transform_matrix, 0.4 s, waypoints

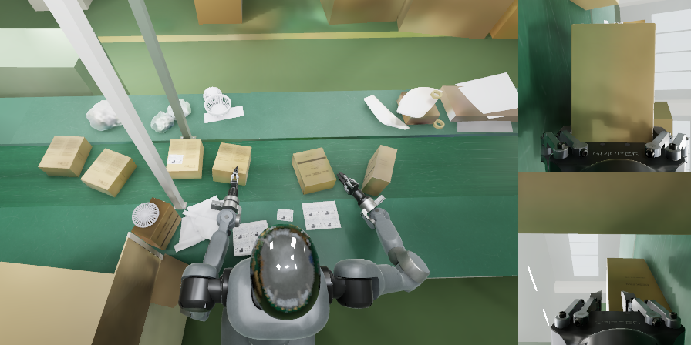R 588 -390 87, 86 52 -1, -1 0 -100, 26. L 603 151 102, 96 -11 -24, 23 -9 97, 88. Camera -96 50 1336, 49 -1 -87, -3 -100 0
right matrix: 0.517 -0.005 0.856 0.588 -0.856 -0.003 0.517 -0.390 0.000 -1.000 -0.006 0.087; gripper: 0.026
left matrix: 0.127 0.231 0.965 0.603 0.990 -0.088 -0.110 0.151 0.059 0.969 -0.240 0.102; gripper: 0.088

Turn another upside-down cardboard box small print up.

right matrix: 0.515 -0.007 0.857 0.587 -0.857 -0.003 0.515 -0.390 -0.001 -1.000 -0.008 0.086; gripper: 0.027
left matrix: 0.127 0.231 0.965 0.603 0.992 -0.022 -0.125 0.148 -0.008 0.973 -0.232 0.089; gripper: 0.048
